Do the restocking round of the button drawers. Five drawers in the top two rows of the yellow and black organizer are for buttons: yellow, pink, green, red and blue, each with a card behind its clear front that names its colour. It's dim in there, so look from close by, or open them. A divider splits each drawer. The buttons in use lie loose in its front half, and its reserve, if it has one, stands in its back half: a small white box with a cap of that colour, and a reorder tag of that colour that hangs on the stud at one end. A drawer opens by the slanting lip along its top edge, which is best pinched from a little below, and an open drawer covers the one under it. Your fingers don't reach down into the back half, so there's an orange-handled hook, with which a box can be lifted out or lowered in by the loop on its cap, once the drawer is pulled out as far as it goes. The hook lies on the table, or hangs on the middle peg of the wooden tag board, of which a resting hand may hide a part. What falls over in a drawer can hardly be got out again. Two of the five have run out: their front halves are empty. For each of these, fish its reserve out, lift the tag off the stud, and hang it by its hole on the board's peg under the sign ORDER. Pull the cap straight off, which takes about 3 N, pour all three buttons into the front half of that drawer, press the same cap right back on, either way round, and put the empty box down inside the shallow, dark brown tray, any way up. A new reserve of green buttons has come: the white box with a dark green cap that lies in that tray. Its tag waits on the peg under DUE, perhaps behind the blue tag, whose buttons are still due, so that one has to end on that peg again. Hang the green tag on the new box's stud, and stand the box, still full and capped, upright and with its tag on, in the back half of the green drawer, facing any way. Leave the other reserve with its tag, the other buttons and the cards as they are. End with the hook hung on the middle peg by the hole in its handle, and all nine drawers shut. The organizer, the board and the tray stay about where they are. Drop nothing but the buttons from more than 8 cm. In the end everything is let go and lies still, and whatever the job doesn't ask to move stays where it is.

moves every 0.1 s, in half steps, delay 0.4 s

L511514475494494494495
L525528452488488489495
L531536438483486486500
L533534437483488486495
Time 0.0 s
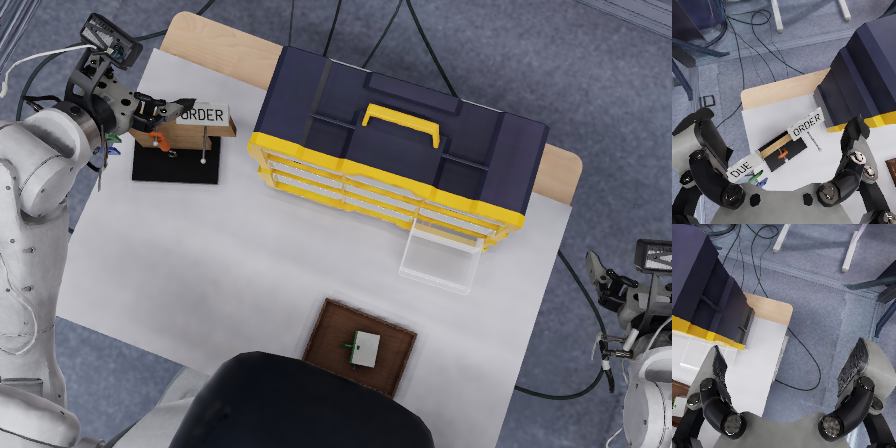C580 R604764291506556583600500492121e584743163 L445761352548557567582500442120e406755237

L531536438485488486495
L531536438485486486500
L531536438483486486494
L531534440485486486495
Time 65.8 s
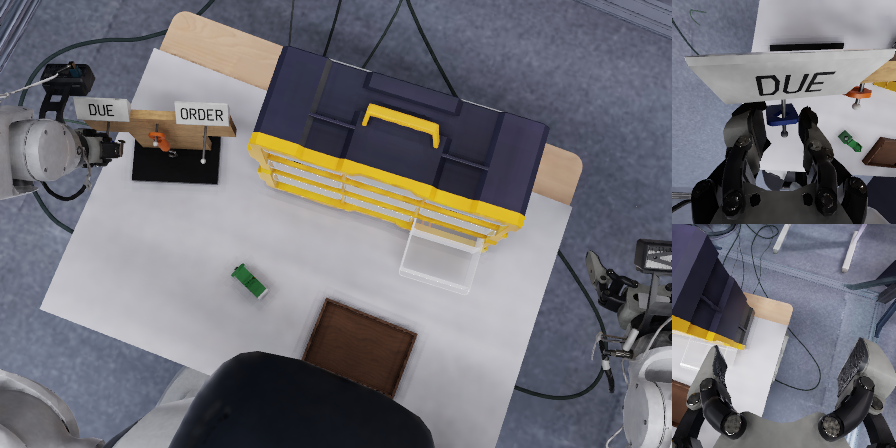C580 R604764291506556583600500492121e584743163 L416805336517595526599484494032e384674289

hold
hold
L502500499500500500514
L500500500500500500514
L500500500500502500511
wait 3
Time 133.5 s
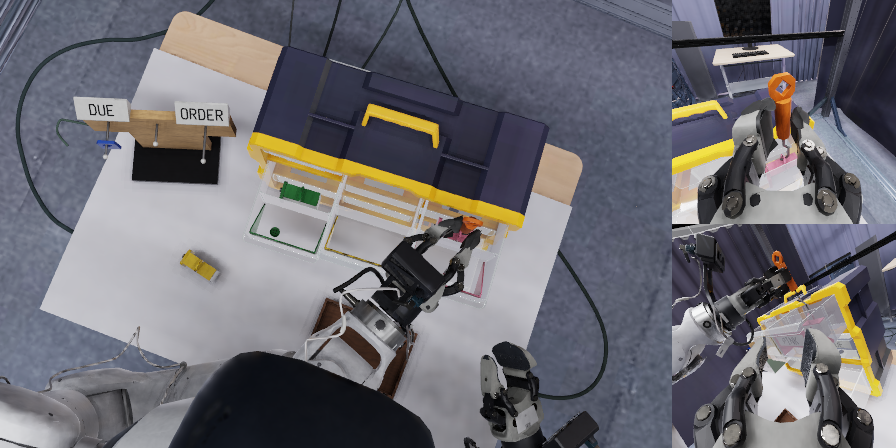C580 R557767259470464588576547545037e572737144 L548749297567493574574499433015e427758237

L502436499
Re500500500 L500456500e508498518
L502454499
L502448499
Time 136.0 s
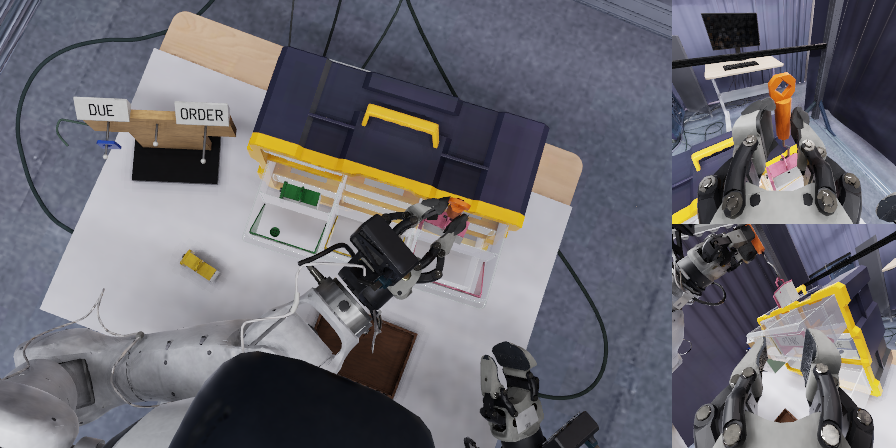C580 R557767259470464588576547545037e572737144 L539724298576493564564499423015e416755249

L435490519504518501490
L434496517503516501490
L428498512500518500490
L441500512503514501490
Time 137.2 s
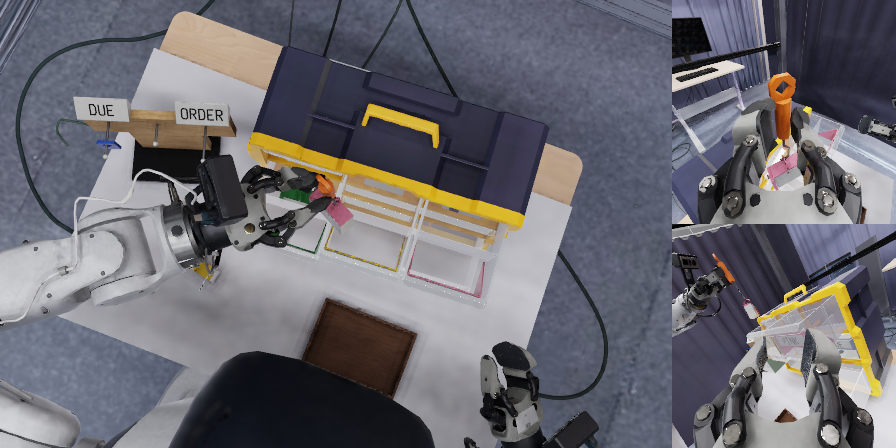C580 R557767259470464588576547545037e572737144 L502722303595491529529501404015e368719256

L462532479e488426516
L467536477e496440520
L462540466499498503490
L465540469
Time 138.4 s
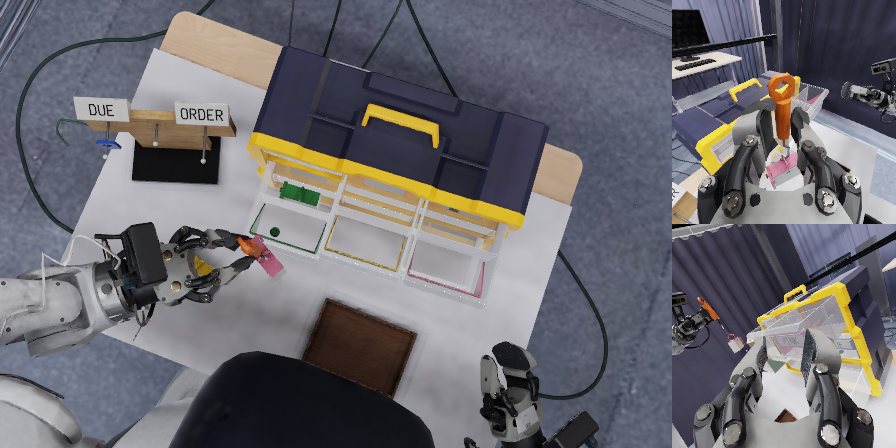C580 R557767259470464588576547545037e572737144 L479740287595491529530501405015e360693258

L486552483496494501490
L492552488e505538482
L494562487500496500490
L495554491
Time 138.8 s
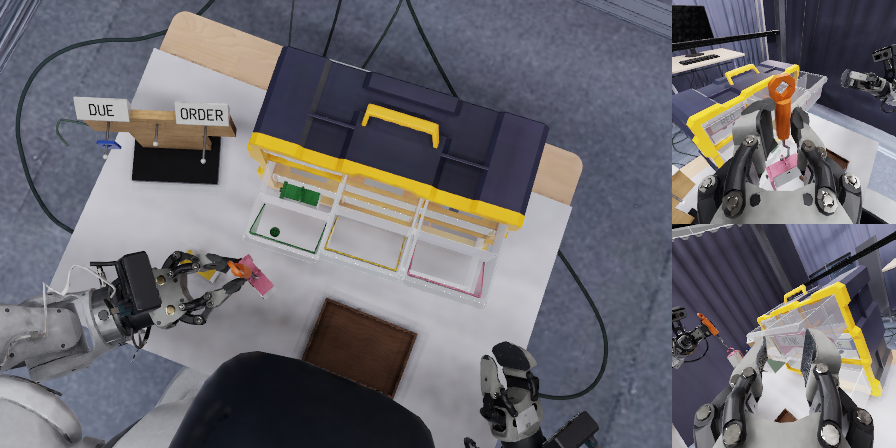C580 R557767259470464588576547545037e572737144 L475751282594492533533501406015e360700252

L498556494
L503564497500498500490
L504560499
L504558501500496500490
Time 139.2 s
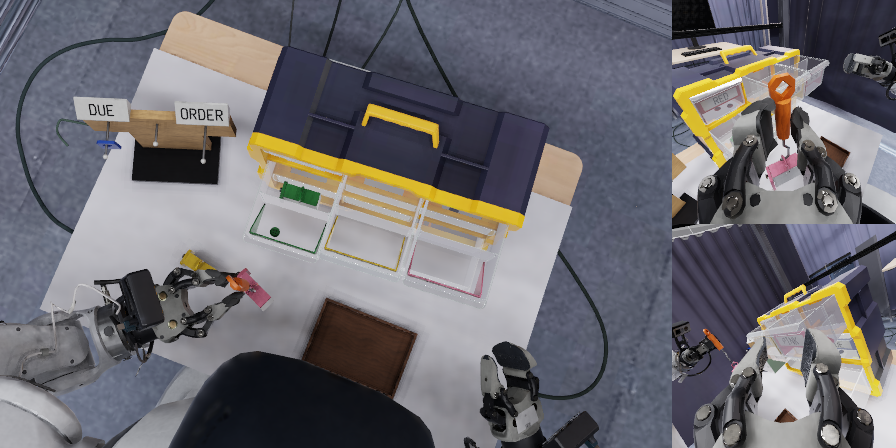C580 R557767259470464588576547545037e572737144 L474762279593493536536500407015e361709246

L505566503e528550495
L507562502e528544502
L507562502
L506566500500498500490
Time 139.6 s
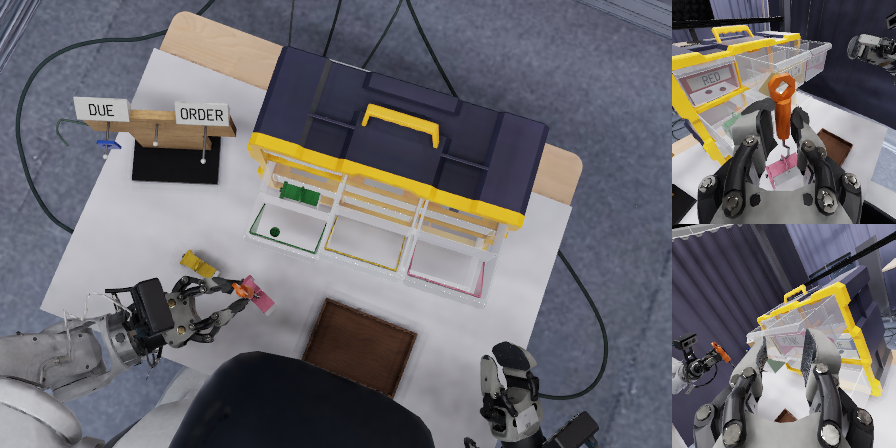C580 R557767259470464588576547545037e572737144 L474774278593493537537500407015e364719241

L504558501
L503548501
L501544504
L501540502
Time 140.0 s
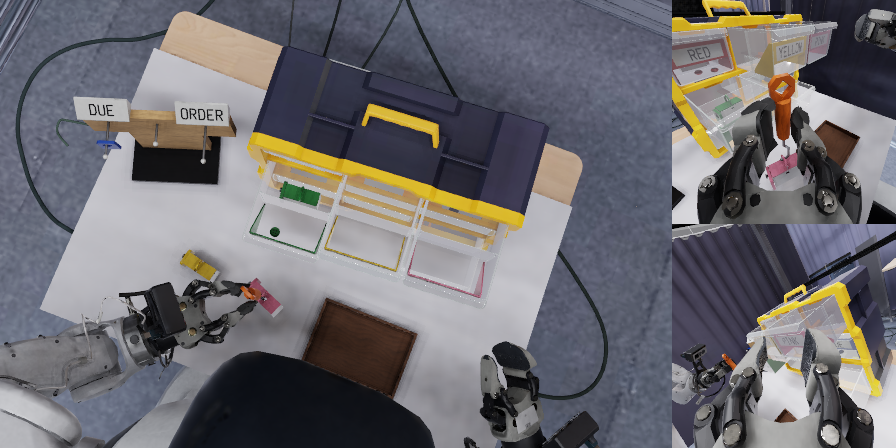C580 R557767259470464588576547545037e572737144 L476785277592492538538500407015e369728240

L501526502
L500520500e512510511
L498518501e512510511
L499518503
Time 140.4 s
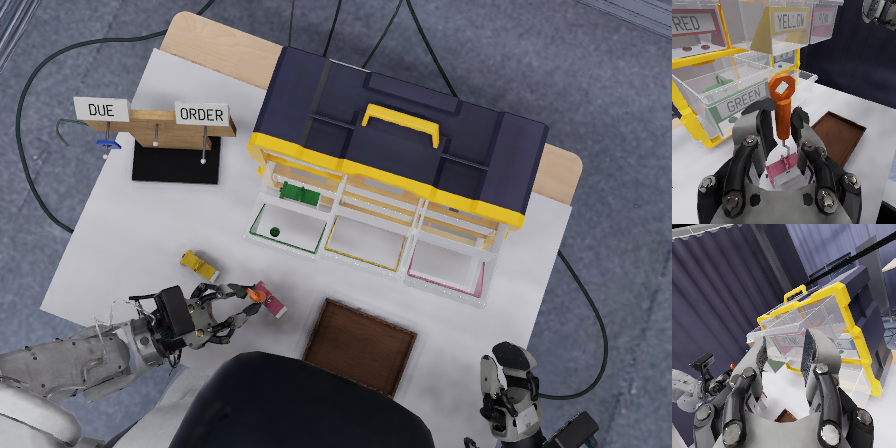C580 R557767259470464588576547545037e572737144 L476797277592493539539500408015e376736238

L501516502
L500514500
L500514500
L498514501
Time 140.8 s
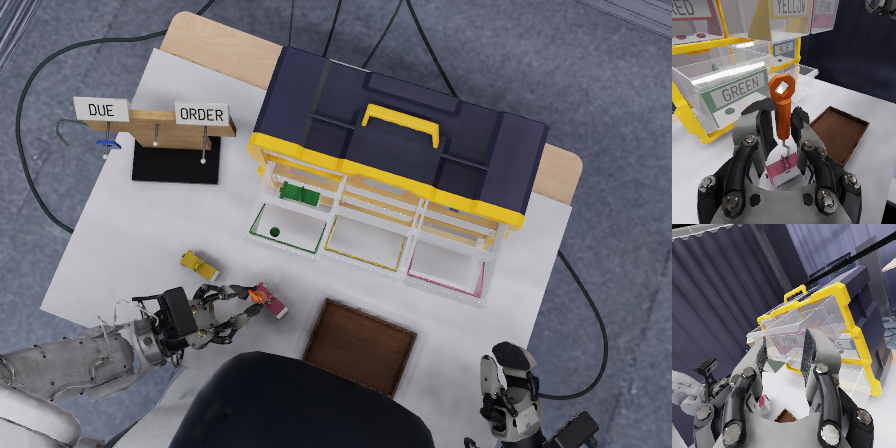C580 R557767259470464588576547545037e572737144 L476802277592493539539500408015e378739239

L498510501
L498504501
hold
hold
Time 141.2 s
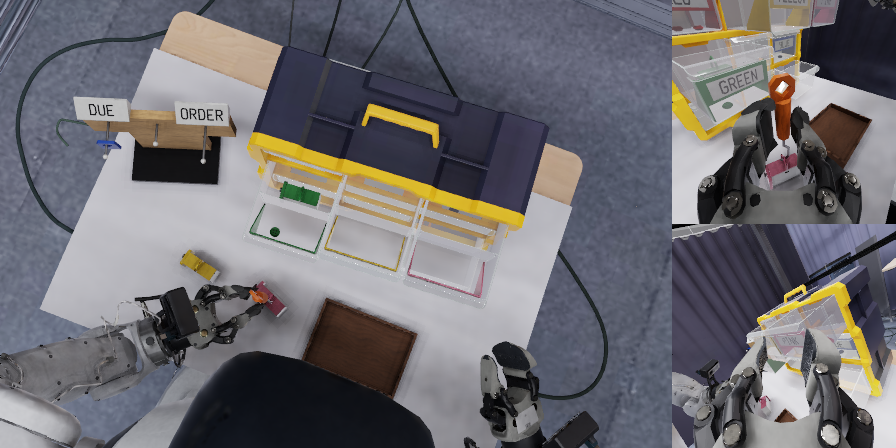C580 R557767259470464588576547545037e572737144 L477805277592493539539500408015e381740239

hold
L503502497
L508502491
L511502488
L511504488
L509498489
L505494490
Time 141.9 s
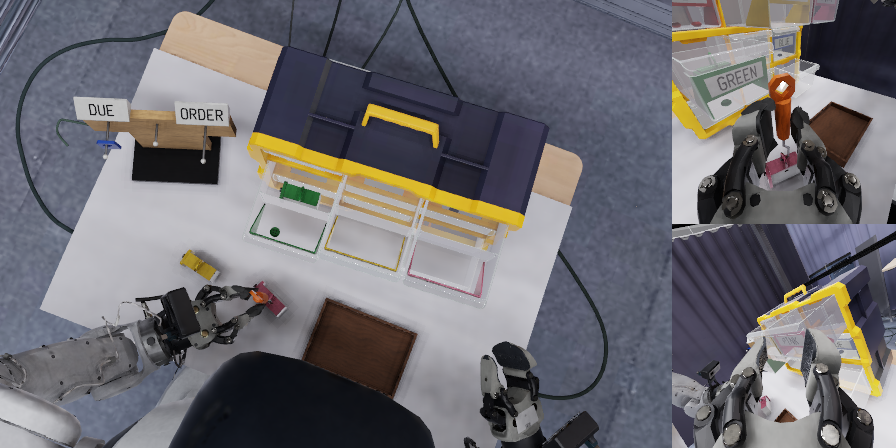C580 R557767259470464588576547545037e572737144 L477806277592493539539500408015e381741239

L497466499500496500490
L491444505499494503490
L474454529498486501490
L456476547498476501490
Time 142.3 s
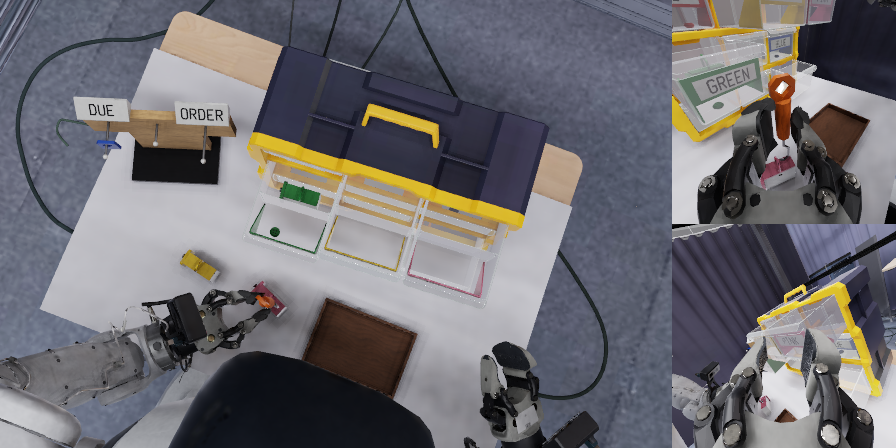C580 R557767259470464588576547545037e572737144 L479805275592492539539500408015e381741238

L460492544497478503490e483482507
L461498542497480503490e487484511
L459498549499478503490
L462498546499478503490
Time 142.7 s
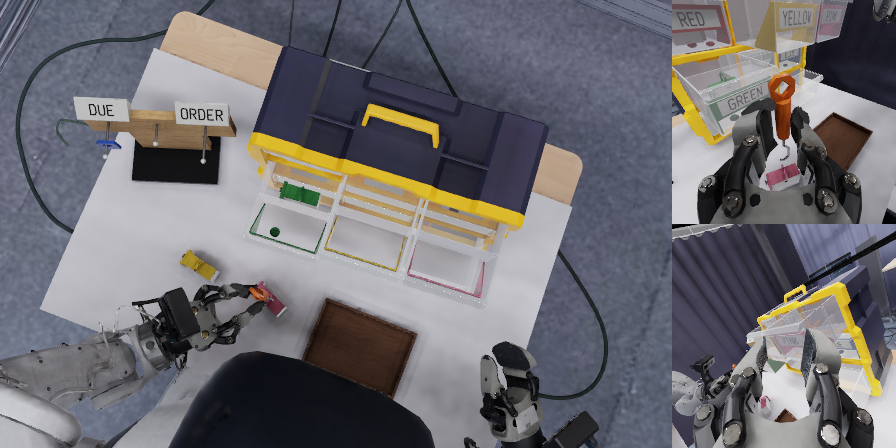C580 R557767259470464588576547545037e572737144 L476797280589493546546499411015e376736238

L460506544497478503490
L455512550497474503490
L458512547499476504490
L460518544497478503490
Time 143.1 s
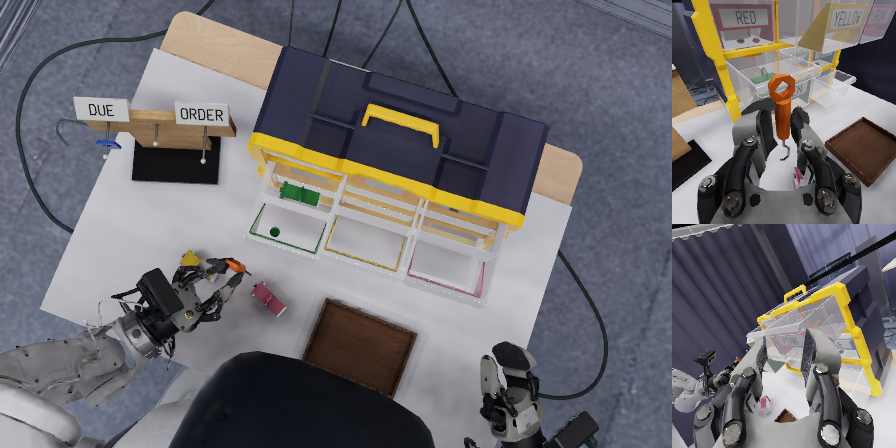C580 R557767259470464588576547545037e572737144 L469796288581495558558499419015e374734239

L455524550497476503490e508508504
L458524547497478503490e508510506
L463520548499478503490
L458522551499474503490
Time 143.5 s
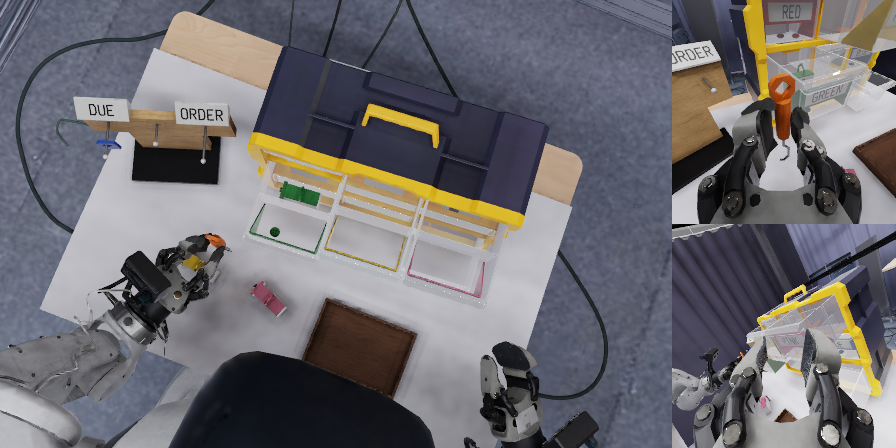C580 R557767259470464588576547545037e572737144 L460798299569498572572498431015e374734237

L459520549499476504490
L458520551497476505490
L458518553497476503490
L463514548499480503490
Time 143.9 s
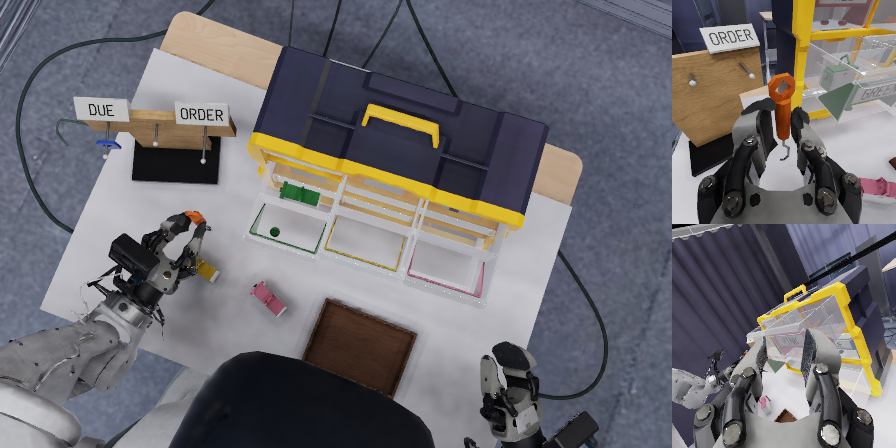C580 R557767259470464588576547545037e572737144 L451803309556501583583498444015e376736237

L476508529501488502490e508506512
L481506527501490502490e507504515
L484508528499492503490
L483506526498492501490
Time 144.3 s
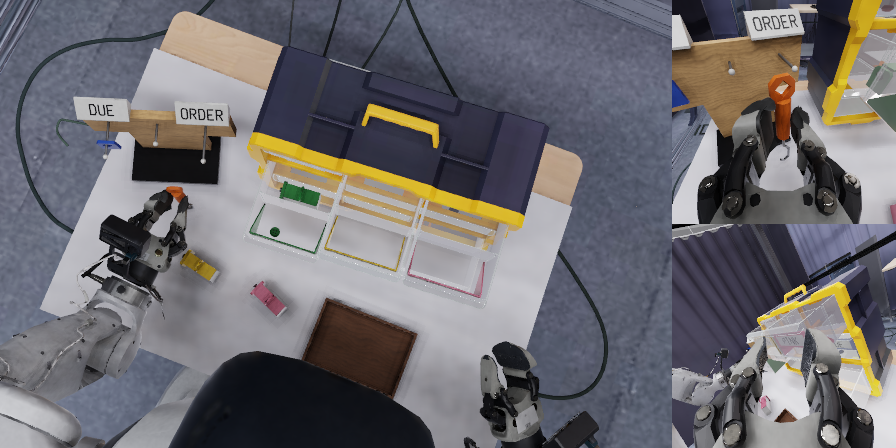C580 R557767259470464588576547545037e572737144 L443807319541504591591499459015e379739237

L486504521500492500490
L489504518500494500490
L490504516500494500490
L490504516
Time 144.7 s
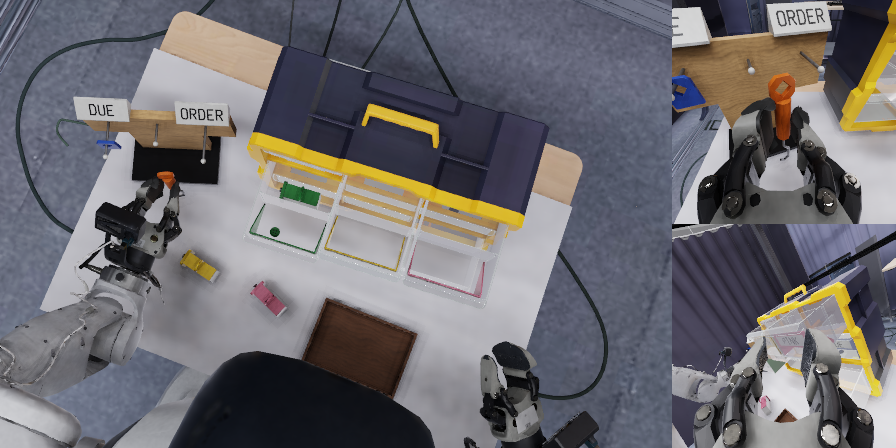C580 R557767259470464588576547545037e572737144 L439808325535505594594500465015e380740239

L492504515501496502490
L490504516499494503490
L491502511
L495500506
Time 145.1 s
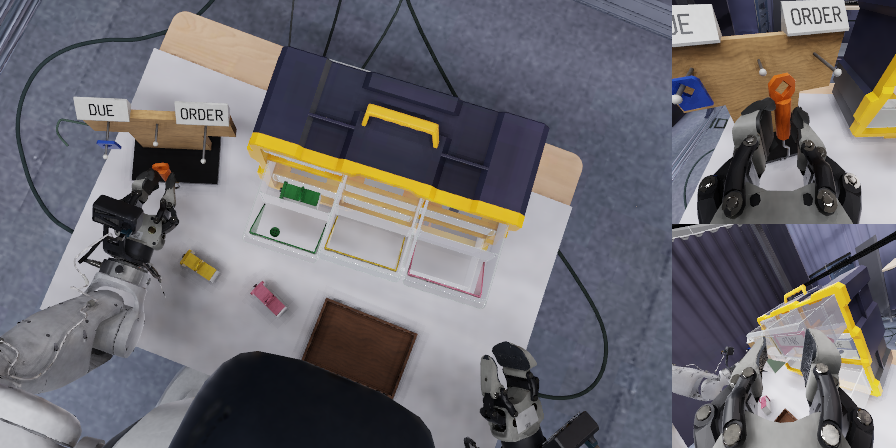C580 R557767259470464588576547545037e572737144 L438809328531504595595499469015e381741239

L497500503
hold
hold
hold
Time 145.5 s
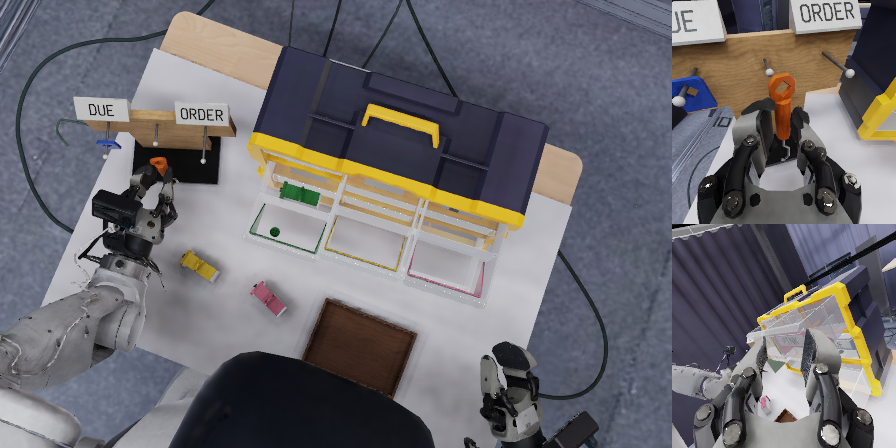C580 R557767259470464588576547545037e572737144 L436810330529505596596500471015e382742240

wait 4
L498500507
L498500513
L497498518
L497498518
L497498518
L497500518
L497500518
